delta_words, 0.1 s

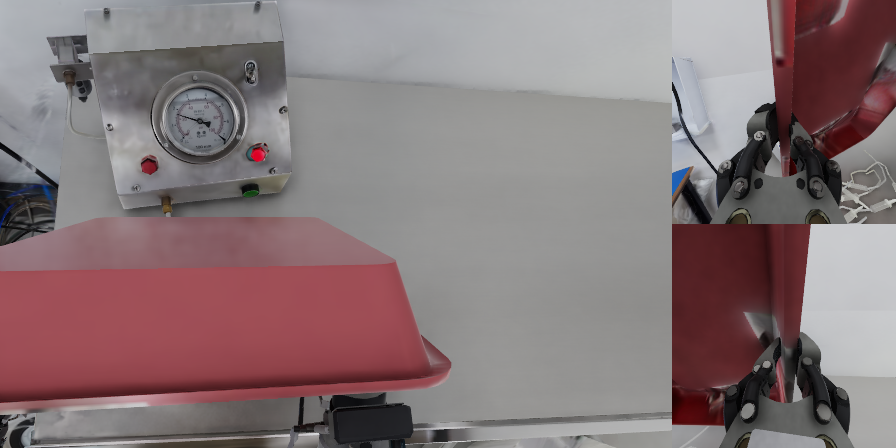R 121 530 96, -4 -51 86, 100 -1 4, 14. L -206 570 90, 38 -40 83, 92 16 -35, 3. Camera 862, 16 95 28, 99 -17 0

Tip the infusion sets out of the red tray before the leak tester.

R right 6 up 15 away 3 tipaway 1 cw 1 tipleft 1 close 14 L right 1 up 18 away 1 tipaway 2 close 3
